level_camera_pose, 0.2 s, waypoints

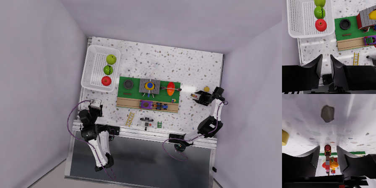R 439 1418 33, -29 95 10, -31 0 -95, 50. L -292 1191 -32, 18 65 74, 97 1 -25, 26. Camera 1429, -1 100 4, 100 1 0
R610854258471595510469500405050 L427798242518565574597501475026

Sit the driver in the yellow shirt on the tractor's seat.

R610854258471595510469500405046 L427798242518565573597501475025
